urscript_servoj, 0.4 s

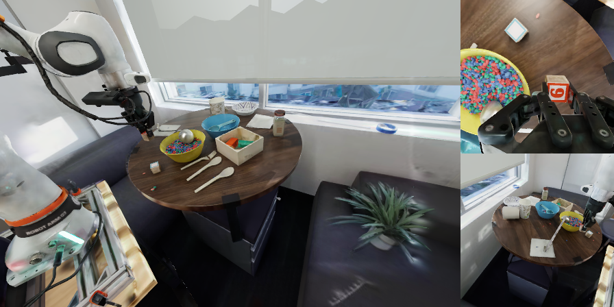R joints 9 -35 -4 -161 -4 128 -16, 339 28 109, 1 -2 -100, -40 91 -2, 30. Camera 215 -587 373, 52 60 -60, 70 -71 -10
servoj([0.1500, -0.6034, -0.0612, -2.8056, -0.0671, 2.2360, -0.2871])
rq_move(169)

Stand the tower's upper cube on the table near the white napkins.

servoj([0.1777, -0.4205, 0.0187, -2.7148, 0.0106, 2.3182, -0.0766])
rq_move(254)
